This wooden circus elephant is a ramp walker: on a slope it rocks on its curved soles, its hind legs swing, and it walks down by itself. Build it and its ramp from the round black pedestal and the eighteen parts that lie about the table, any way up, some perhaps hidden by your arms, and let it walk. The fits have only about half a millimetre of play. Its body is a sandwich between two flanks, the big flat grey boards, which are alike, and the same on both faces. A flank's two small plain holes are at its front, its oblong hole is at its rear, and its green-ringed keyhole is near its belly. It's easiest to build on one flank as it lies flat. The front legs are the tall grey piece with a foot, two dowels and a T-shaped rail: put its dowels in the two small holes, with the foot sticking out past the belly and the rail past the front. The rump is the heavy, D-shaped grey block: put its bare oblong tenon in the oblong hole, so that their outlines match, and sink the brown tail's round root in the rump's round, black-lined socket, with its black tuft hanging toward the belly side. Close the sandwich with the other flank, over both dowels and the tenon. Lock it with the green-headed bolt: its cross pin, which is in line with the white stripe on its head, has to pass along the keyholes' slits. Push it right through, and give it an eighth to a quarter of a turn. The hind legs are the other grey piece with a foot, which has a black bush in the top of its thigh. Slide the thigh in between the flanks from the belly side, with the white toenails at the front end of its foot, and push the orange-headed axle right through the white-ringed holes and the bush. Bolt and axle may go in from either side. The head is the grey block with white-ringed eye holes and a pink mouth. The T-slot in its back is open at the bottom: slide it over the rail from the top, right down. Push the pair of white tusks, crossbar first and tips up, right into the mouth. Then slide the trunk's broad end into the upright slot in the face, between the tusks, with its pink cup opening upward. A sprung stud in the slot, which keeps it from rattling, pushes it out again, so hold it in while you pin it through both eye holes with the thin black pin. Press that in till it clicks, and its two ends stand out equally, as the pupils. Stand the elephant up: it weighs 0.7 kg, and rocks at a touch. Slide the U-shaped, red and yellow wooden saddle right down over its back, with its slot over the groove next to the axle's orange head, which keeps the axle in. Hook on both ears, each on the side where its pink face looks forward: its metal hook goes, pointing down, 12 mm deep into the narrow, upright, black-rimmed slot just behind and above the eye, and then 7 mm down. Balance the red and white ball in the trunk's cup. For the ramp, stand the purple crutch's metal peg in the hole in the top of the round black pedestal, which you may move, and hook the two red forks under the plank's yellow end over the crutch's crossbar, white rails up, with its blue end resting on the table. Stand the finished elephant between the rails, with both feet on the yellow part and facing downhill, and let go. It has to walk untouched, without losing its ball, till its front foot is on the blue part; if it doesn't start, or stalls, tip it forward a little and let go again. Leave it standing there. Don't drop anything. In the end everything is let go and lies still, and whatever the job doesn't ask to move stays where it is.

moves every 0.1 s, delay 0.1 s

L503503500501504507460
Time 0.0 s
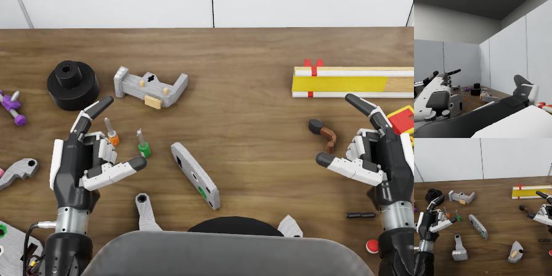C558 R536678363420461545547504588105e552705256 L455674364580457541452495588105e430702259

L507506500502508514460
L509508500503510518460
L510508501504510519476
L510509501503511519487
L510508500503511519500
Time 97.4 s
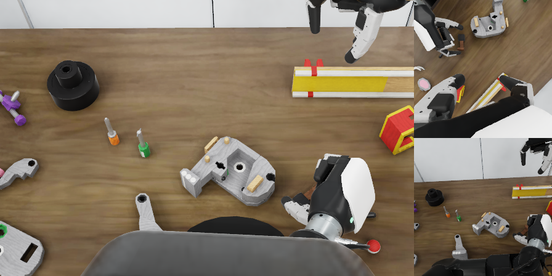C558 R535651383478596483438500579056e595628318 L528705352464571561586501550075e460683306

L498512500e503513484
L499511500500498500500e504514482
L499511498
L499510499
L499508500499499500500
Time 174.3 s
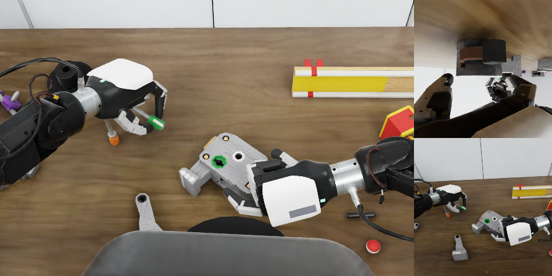C558 R504701357445549568422501437092e593659309 L462706388541590485549492587016e401649317

L502500510486487494490
L502500510486487494490
L501500510486486494490
L501504508490491496490
L501508505495495499490
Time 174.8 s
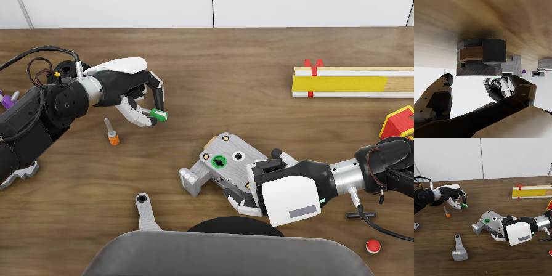C558 R504701357445549568422501437092e593659309 L463706391553581475532508594016e406650320

L501509502498497499490
L501509500498498499490
L500509501
L499510501498498499490
L500509500498498499490
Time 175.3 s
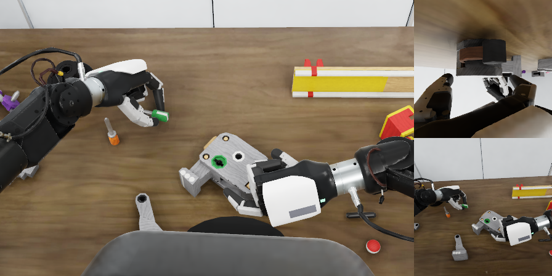C558 R504701357445549568422501437092e593659309 L463710392555579474528512595016e409652321

L500507500
L500503500
hold
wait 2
L500504500
L500507499500499498490
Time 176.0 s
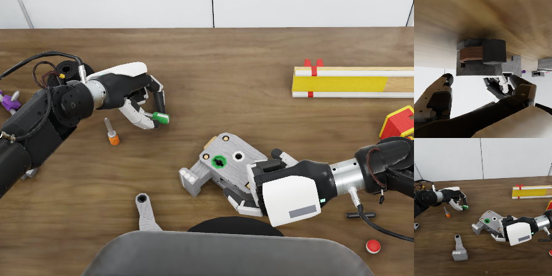C558 R504701357445549568422501437092e593659309 L463711392556579474527513595016e410653321

L500507499
L500507499501498498490
L500507500502498498490
L500505500
L501503499
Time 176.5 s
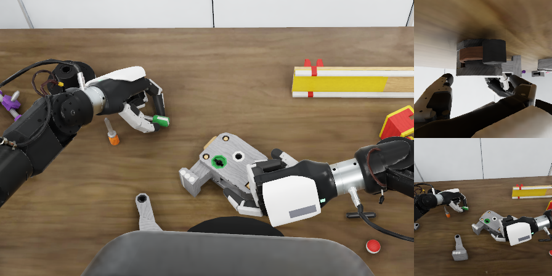C558 R504701357445549568422501437092e593659309 L463714392559577476526511596016e410655320

L501502499
L501502499
L500502499
L500502500
L500502499
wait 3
L500501500499500500526
L500501500499500500526
L500501500500500500515
L500502499499500500506
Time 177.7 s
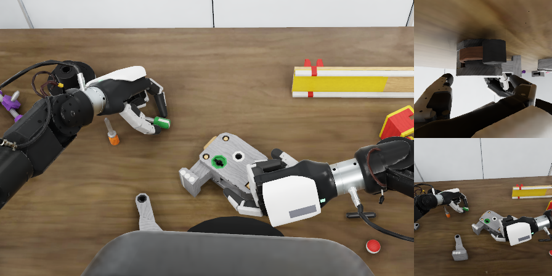C558 R504701357445549568422501437092e593659309 L463713392559577476526510596025e410655320

L500502499499500500505
L500502499499500500505
L500502499
L491492502
L483481506
L485483506
L489487507
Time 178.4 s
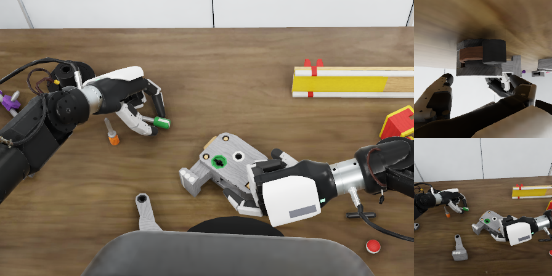C558 R504701357445549568422501437092e593659309 L461712392559577474526513596029e410654320

L497491505
L500493503
L501493503
L500493503
L500494502
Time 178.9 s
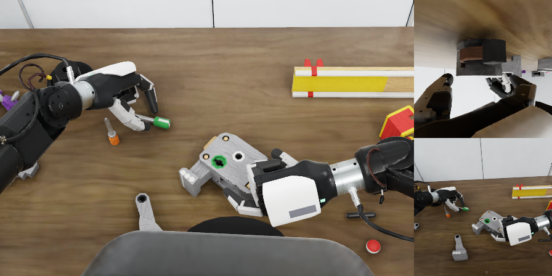C558 R504701357445549568422501437092e593659309 L459710393559577475525512596029e408653320

L500497501
hold
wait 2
L503498499504501508507
L505497499507502515507
L508496498508503519505
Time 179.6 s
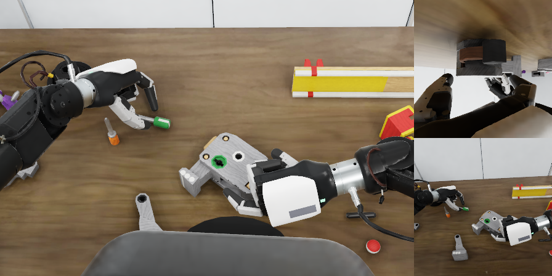C558 R504701357445549568422501437092e593659309 L459710393552583478525510596032e408651320

L510496497508503519500
L509496497509503519500
L509497498508505518500
L507498497505502512500
L506498498506501513500e527567479
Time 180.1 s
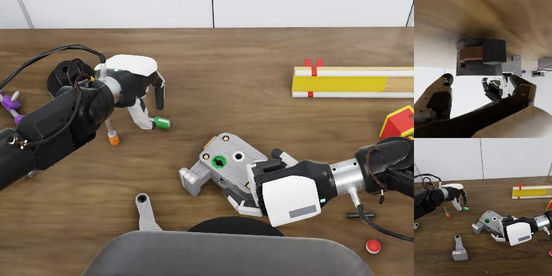C558 R504701357445549568422501437092e593659309 L462708393527596488528505596032e409649322

L508498496507499515500e534576476
L513502491506496514500
L515504489506497513500
L517502491506500513500
L515500493506502515500
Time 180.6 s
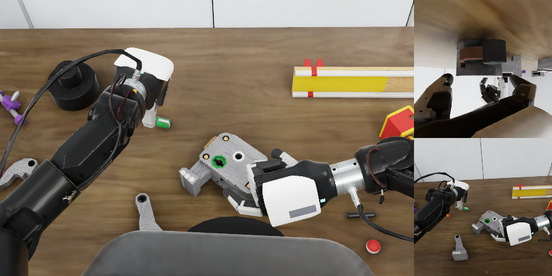C558 R504701357445549568422501437092e593659309 L463706393493600503528499596032e421668316

L514500495507502516500
L513501495507502517500e522513497
L514502494506503517500
L514502493506503517500
L509504496505503513500e518512494
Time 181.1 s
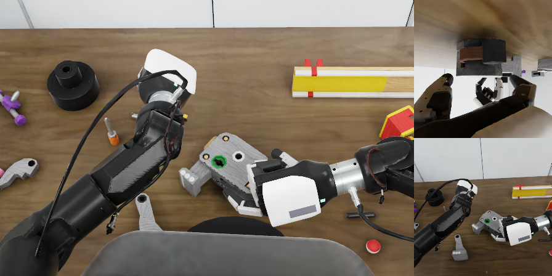C558 R504701357445549568422501437092e593659309 L466705391464592517531495595032e430673315

L506507498503502508500e516515490
L502511498502501505500
L498513498501500505500
L499509499502500504500
L501505500e510511491
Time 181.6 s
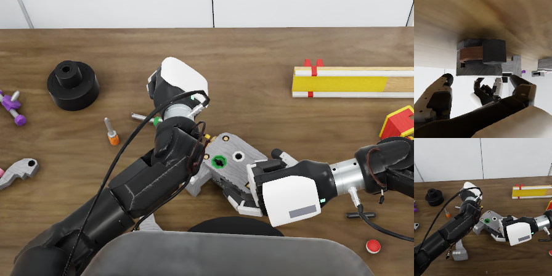C558 R504701357445549568422501437092e593659309 L466707391456587521533494594032e434677313

L502502500e509510492
L502503498
L501502499
hold
hold
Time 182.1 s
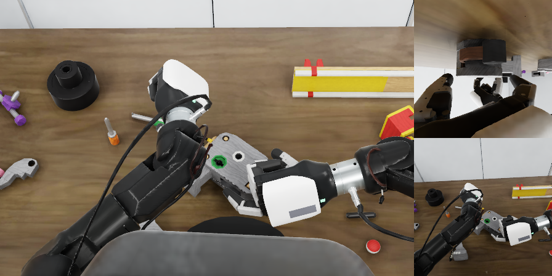C558 R504701357445549568422501437092e593659309 L467707391455586522533493594032e436679311

hold
hold
L497505501
L496509502
L494511502499499501500
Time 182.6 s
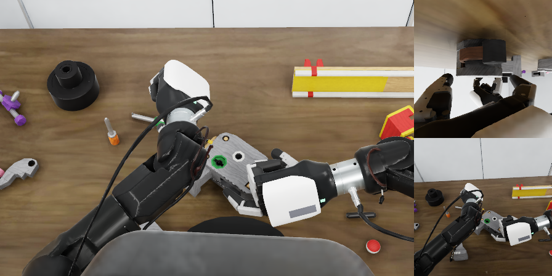C558 R504701357445549568422501437092e593659309 L466709392455586523534493594032e437680310

L495510501e512511490
L496508501e515513488
L499510499498498498500
L497511499498498498500
L498506500500499499486
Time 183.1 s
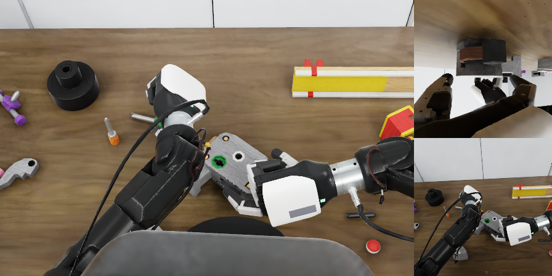C558 R504701357445549568422501437092e593659309 L464713392454586522532494594032e440684306

L499504500500500500486e510507492
L499503500500500500484e511508492
L501505498499499498490
L500503499499499499485
L499502499499500500488
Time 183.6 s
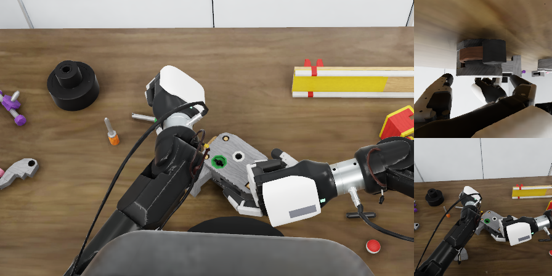C558 R504701357445549568422501437092e593659309 L464713393454586522532492594015e443685305

L499502499499500500490
L500502499499500500490
L499501499499500500490
hold
hold
hold
